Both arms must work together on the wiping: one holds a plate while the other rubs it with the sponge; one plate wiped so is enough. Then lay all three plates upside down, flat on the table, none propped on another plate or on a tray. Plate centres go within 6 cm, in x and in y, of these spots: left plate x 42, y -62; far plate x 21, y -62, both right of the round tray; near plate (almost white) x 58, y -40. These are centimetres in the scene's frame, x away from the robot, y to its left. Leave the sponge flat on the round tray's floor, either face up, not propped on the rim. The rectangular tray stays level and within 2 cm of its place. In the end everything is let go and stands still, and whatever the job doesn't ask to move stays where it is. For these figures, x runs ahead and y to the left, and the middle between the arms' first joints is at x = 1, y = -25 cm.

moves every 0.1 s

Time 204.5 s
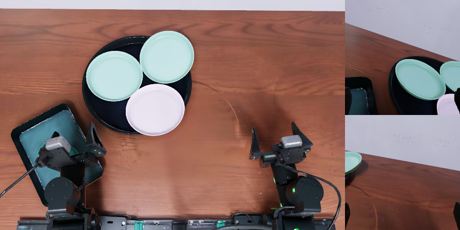C570 R571677312490506599598484510099 L442678310486512598595473517098

R497493503498499503500 L497500499497498497500
R494485506496499505500 L494500497494495495500
R487479515490498508491 L494501495489494492500
R483466521488498511491 L494493494488493490500
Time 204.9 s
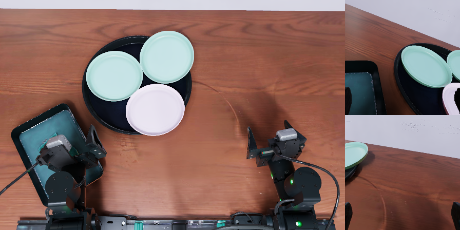C570 R568679314486519597598490516092 L441684308484527595593471524098

R481464532481499514487 L493492493485490487500
R478467538477500516491 L492496492482487485500
R471469546475499517487 L490496491481484486495
R465469550475498518491 L488495491481482487495
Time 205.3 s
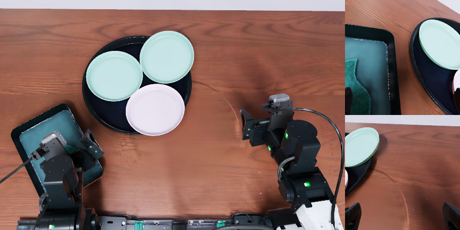C570 R560675326479549584598508519075 L439689304480556580584468544095

R462473555476500518487 L487494492482480489495
R460478558476501517491 L487494492482479490500
R457485560476502515487 L486493492482478492500
R456492561475503514491 L486493493481477494500
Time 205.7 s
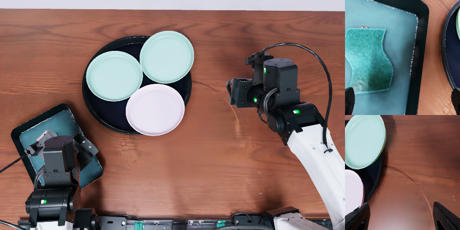C570 R549676344474575561596525511058 L437692298474580554570478567092

R453503560475505512487 L485492494482476497500
R452509559475506510491 L484493494482476500500
R453516554477506508489 L480495497487477502495
R455519551479507507492 L477497500491478503495
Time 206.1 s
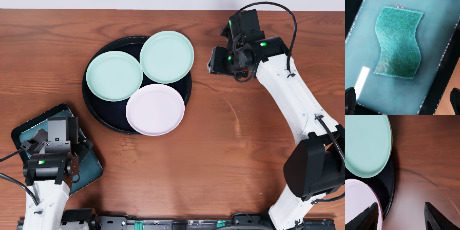C570 R536684360473590533595530496042 L433695294468592524554497584089

R460523543484506506493 L478511501494485504500
R463525537490505506500 L480522502496492504500
R471526527495503506500 L485526504499497502500
R476527520499502506500 L489527501498500500500
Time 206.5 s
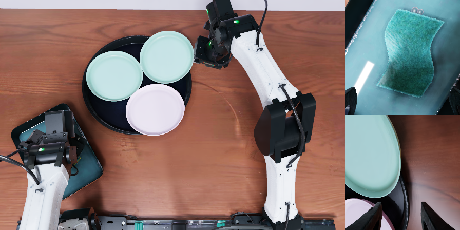C570 R527696370472594521594531487037 L428702296465592517545501589088

R483519513501501505500 L492517503500501501500
R487513507500500504500 L494511503
R495510503499500500500 L496506501
R500511504500501497500 L497503500
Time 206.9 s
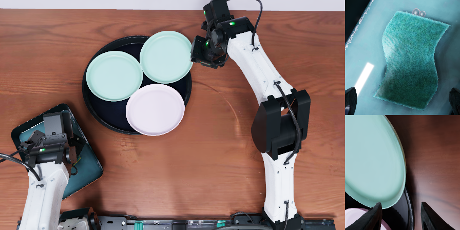C570 R526699373470593522593533486037 L427706296464592517545501589088

R500510504501501497500
R499507504
R499507502
R498506501
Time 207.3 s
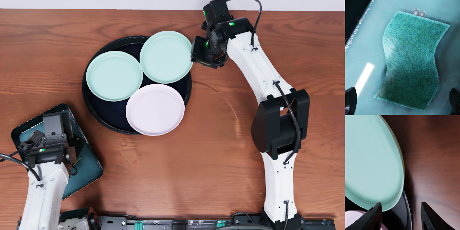C570 R526700373471593523594533486037 L426706296464592517546501589088

R498506501
R498506502
R498506501
R498505501
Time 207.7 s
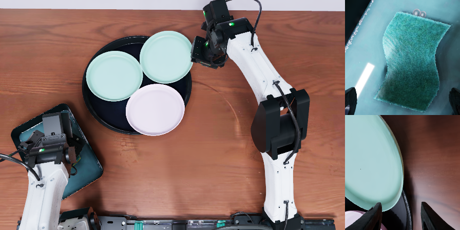C570 R526700373471593523594532486037 L426706296464592517546501589088

R498505501
R498504502
R497504502
R497504502
R497504502
R497504502
R498504502
R498504502
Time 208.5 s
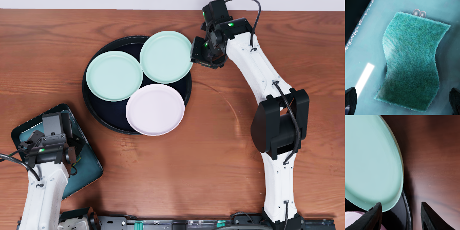C570 R526700373472593523594532486037 L426706296464592517546501589088

R498504501
R499504502
R499504501
R496502510502501500500 L500504502
R494500518504501501500 L499507505500498500500
R491508522504501501500 L496516508
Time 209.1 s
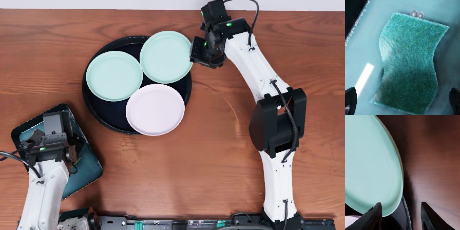C570 R525702375472593524594532486037 L426708298464592518546501589088

R489513522504500501500 L495522510
R489515517503500501500 L492528507
R490516514 L489531504
R492509511503501501500 L491525501
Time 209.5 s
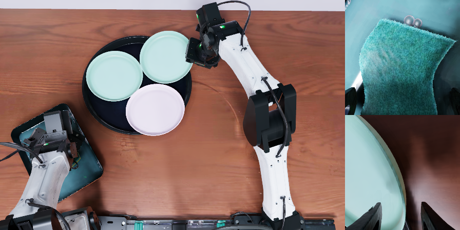C570 R523709379472593524594532486037 L422717302464591518543500590088

R494503510503501501500 L495518499497501499500
R496498508 L498508500
R496498506 L500504500
R497497506502500500463 L501504498499501499460
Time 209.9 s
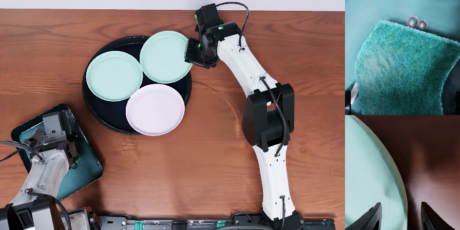C570 R522710380472593525594532486025 L421720302463591517544501590077

R497496506503500500463 L502504498499500499460
R497495507503500500488 L503503498499501499460
R496496506 L503503498499501498460
R496496506 L504504498499501498460
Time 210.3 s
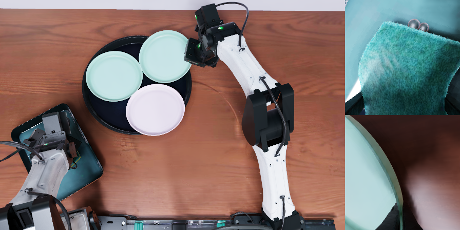C570 R522710380472593525594532486004 L421720302462591517544501590059

R496495506 L504504498499501498460
R496495506 L503504498
R499491503501500501497 L502487504502501499490
R503487501499499501497 L500471511505501500490
R509475504 L500455511506501500490
R513463511502499504497 L497442515508500501490
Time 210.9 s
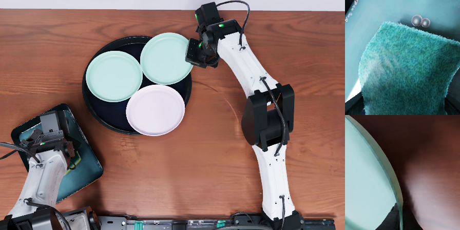C570 R524708377474594521594529484004 L422714300465592516544502590059

R512442512508498505497 L505433518507505502490
R513425509511498505497 L514430520506511502490
R509433493510496501497 L527436528505520501490
R504437484512495499497 L536443533503527500490
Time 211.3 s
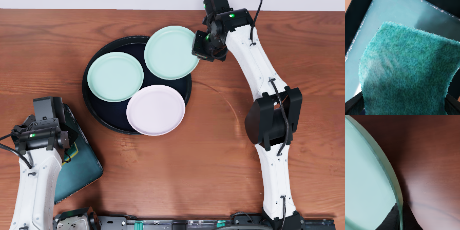C570 R528698376474594521594529485004 L427696304467592520554501584059

R503440468512494497497 L549454537501535498490
R503446458511494495497 L558461540499542498490
R503450453510494494497 L567466540499547498490
R507452455510494494497 L571467537500549499490
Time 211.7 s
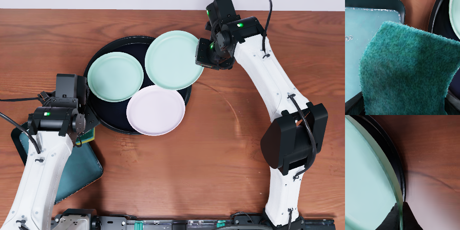C570 R529686362478594525597525492004 L444685317480593530584501554059

R513455457509496494497 L574468533501550499490
R516459458509496494497 L576470530501550499490
R513469465509496495497 L578473526502550499490
R509479472509496496497 L580474523503551499490
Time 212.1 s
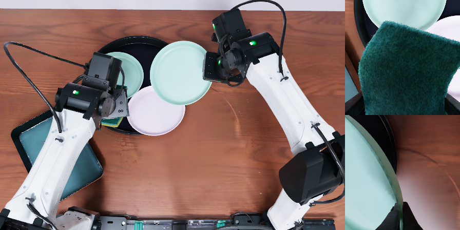C570 R533678350483594529598519496004 L464679326495593535599501512059

R506492484508497497497 L582476521505550499490
R504501490506497498497 L583477521506550498490
R503502495505498499497 L577488517506543497490
R501499497505498500497 L571496516506536496490
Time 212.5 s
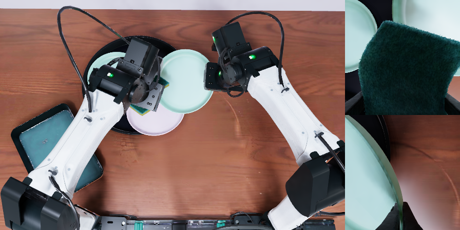C570 R535682346485594531599516498004 L491676334515592536592500460059

R500501499502501501497 L552514505502524497490
R499506500499503501497 L538527499499515498490
R499503501499503501497 L523524497498508499490
R498502501 L515522495497505501490
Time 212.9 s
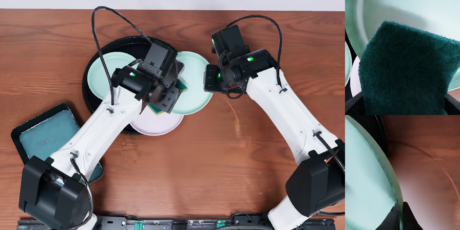C570 R535684345486594531599516496004 L500684336521592533585500447059

R498501501 L503511502499503501490
R498500501 L493503507501503501490
R498499501 L494500505501503500490
R498499501 L496500504
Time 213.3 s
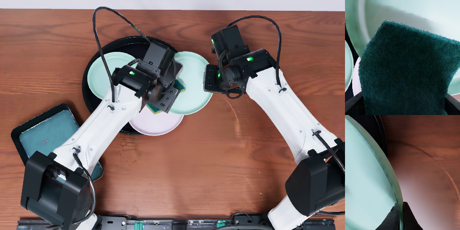C570 R535685345486594531599516496004 L499686338520592533584501446059

R498499501
R499499501 L504499499
R498499501 L504499499
R498499501 L503499500
R499499501 L503499499
R499499502 L503499500
R499499502 L503499500
R499499502 L503499500
R499499502 L503499500
R499498501 L503499500
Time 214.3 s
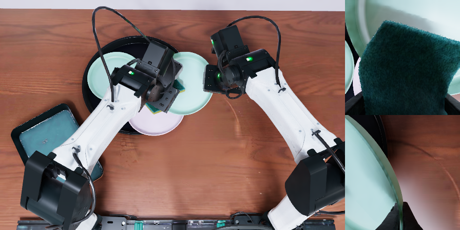C570 R535685345486594530599516495004 L499686338521592533583501445059

R499498501 L503499500
R499498501 L502499500
R499498501 L502499500
R499498502
R499498502
R499498501
R499498501
R499498501 L507505501
R499498501 L512510501
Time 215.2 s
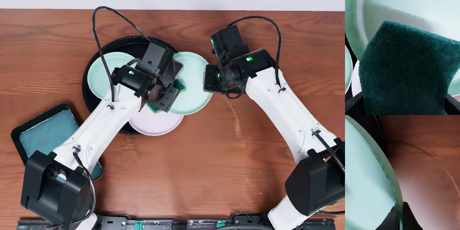C570 R535685345486594530599516495004 L500686339522592533583500444059

R499498501 L509519508
R499499501 L503525512
R499499501 L499519516500500501490
R500499501 L499508516501500500490
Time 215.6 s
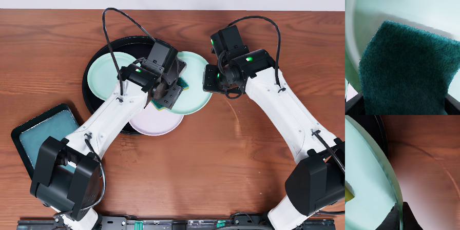C570 R535685345486594531599516495004 L502693343523591533583500444059

L491498519
L486493523501499501490
L496491507502498502490
R498499500 L509492487503498502490
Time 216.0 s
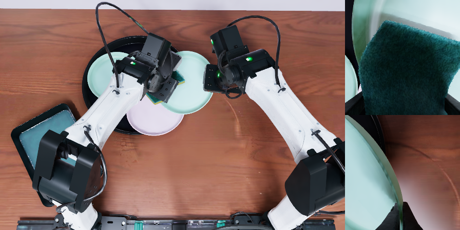C570 R535685346487594531599515494004 L499693347522591534583500445059

R498499500 L522493470503498502490
R498499500 L530492458503498501490
R498498500 L528491461503498499490
R498498500 L521492469502497499490
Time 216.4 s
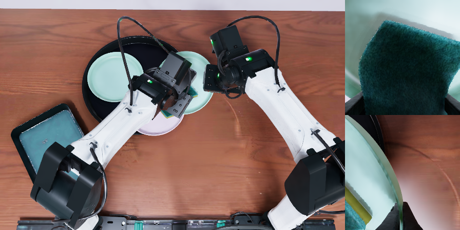C570 R536685346488594531599515494004 L509693336523591534582501443059

R498498499 L503492497501497499490
R498498499 L490492519501498498490
R498498500 L477493532500499499490
R498498500 L468495539500499501490
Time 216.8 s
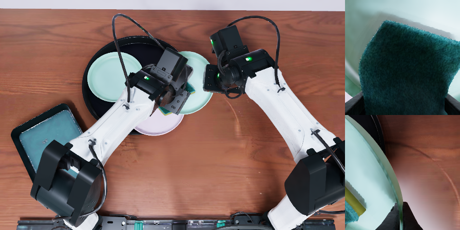C570 R535685346487594531599515494004 L505693341522591534584500446059

R498498500 L472496532
R498498500 L480494526
R498498500 L499493503502502501490
R499498500 L514491484503501501490
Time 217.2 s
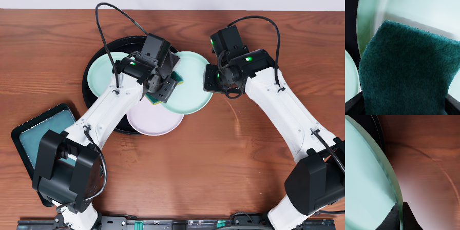C570 R535685346487594531599515494004 L499693347521592534584501446059

R499498500 L525491469503500500490
R498498500 L533490459503499499490
R498498500 L530490463503499499490
R498498500 L522492470502497499490
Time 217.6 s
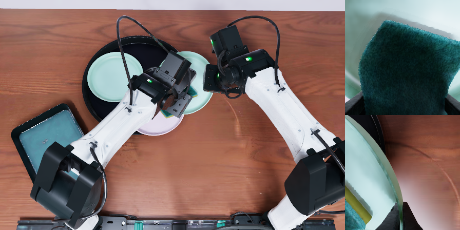C570 R535685346487594531599515494004 L509693336523591534582501443058

R498498500 L503493497502497499490
R498498500 L490492519501498498490
R499498500 L477493532501499499490
R499498500 L468494540500499501490
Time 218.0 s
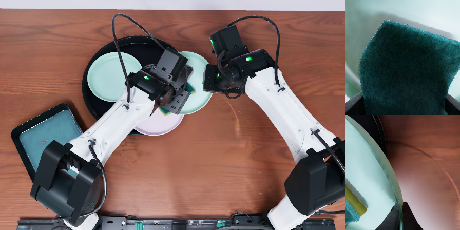C570 R535685346486594531599516495004 L505692341522591534584500445058

R500498500 L472496532
R500498500 L480495526
R500498500 L499494503502502501490
R500498500 L513492484503501501490
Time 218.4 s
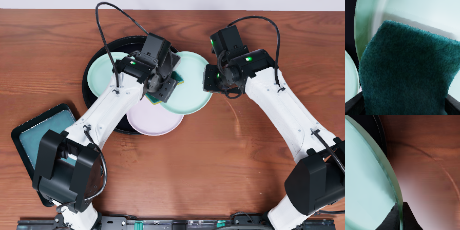C570 R535685346486594531599516495004 L499693347521592534584501445058

R500498500 L525492469503500500490
R500498501 L533491459504499500490
R500498501 L530491462503499499490
R500498500 L522493469502497499490
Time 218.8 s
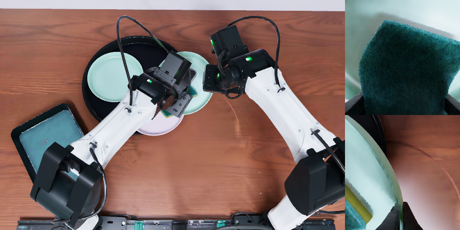C570 R535685346486594531599516495004 L509692336522591534582502443058

R500498501 L503493496501497499490
R500498500 L490493518501498498490
R500498500 L477493531500499499490
R500498501 L468495539499499501490
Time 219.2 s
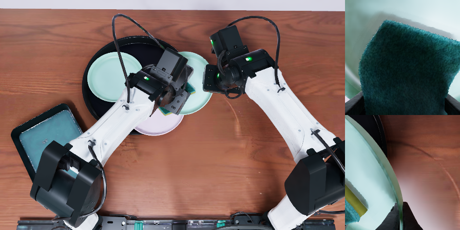C570 R535685345486594531599516495004 L505692341522591534584500445058

R500498501 L472496533
R500498501 L480495526
R500498501 L497494503502502501490
R500498501 L510492482502500502490
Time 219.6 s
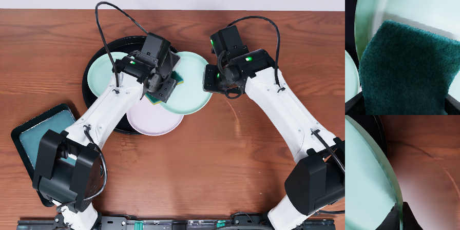C570 R535685345486594531599516495004 L498693347521592533584501446058

R500498501 L515491472
R501498501 L515488468
R500498501 L510486475
R500498501 L505486482502497501490
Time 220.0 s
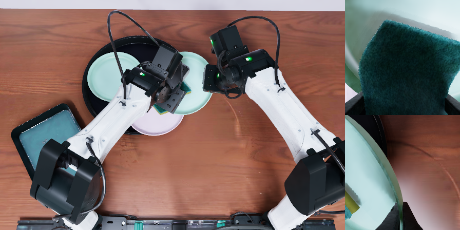C570 R535685345486594531599516495004 L504692339521592532583501444058

R500498501 L497494497501498500490
R501498501 L493504507500499499490
R500498501 L494505506
R500498501 L494505504
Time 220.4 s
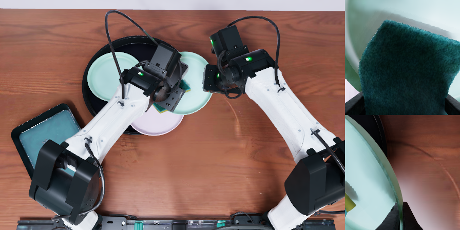C570 R535685345486594531599516495004 L503692341522592534583501445058

R500498501 L497505499
R500498501 L498504498
R500498501 L498504499
R500498501 L498504499
R500498501 L498504499
R500498501 L498504499
R501498501 L498504499
R500498501 L498503499
R500498501 L498503499
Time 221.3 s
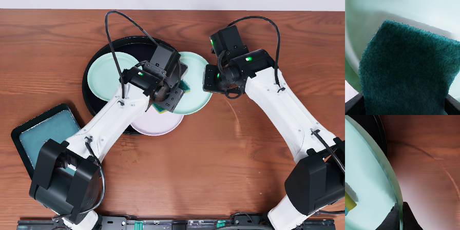C570 R535685345486594531599516495004 L503693341522592533583500444058

R500498501 L498503499
R501498501 L498503499
R500498501 L498502499
R500498501 L498502499
R500498501
R500498501
R500498501
R500498501
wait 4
L499482499502500499490
L498464499505500498490
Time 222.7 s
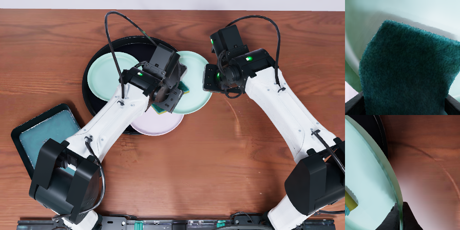C570 R535685346486594531599516495004 L502693340521593531583500444058

R504491500503498500497 L492450495506500497490
R507482500507496499497 L489435495508500496490
R523473500511496495497 L478429496509499496490
R539467500515497490497 L469431495509498496490
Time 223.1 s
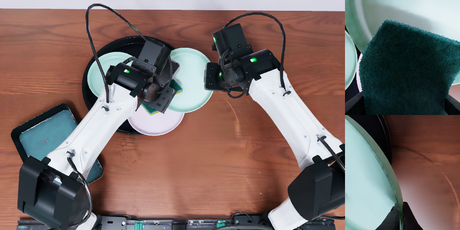C570 R536678346485591537599517500004 L495681336520593531584501446058

R555465494519494480497 L451453493505495498490
R568469488520493471497 L439472492502493499490
R576471480519492463497 L428482494501491500490
R581471478519493457497 L424489492501491500490
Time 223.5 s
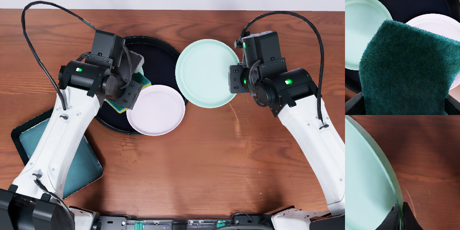C570 R552663344500580560599494509004 L472674335515593534591500458058

R584475473516496452497 L423490491502491500490
R585479469512499449497 L424489488502492500490
R585486464506504447497 L428489485503493499490
R585490460502508446497 L431490483503493499490
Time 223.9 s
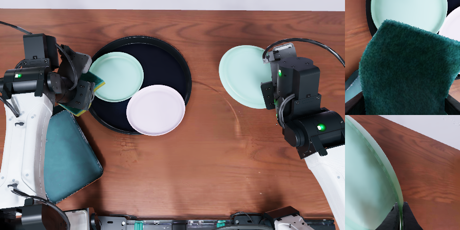C570 R575651335529557577586450504004 L443674332509593536596500474058

R583497455496513446497 L443493487505495500490
R582501449491517447497 L454496492507497501490
R578509444485522449497 L475502496507500501490
R575515440481525451497 L488504497507502501490
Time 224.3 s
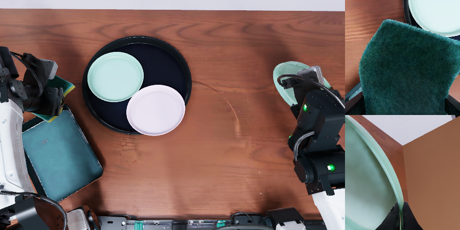C570 R599647322563530572553416489004 L426676329506592539598502481058

R568525439477528456497 L500503497505503500490
R562533438473530461497 L503500499504502500490
R549545447472527470497 L503503501502502499490
R538553455472524478497 L502509502499501498490
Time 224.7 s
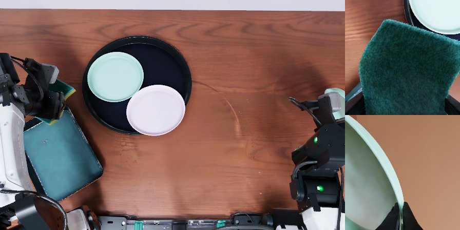C570 R617652307587508549516402488004 L426680329507592539598501480058

R524560472473517487497 L503506502
R516563483475511493497 L502504502
R510552489481507497497 L502500501
R506544491485505499497 L502498501
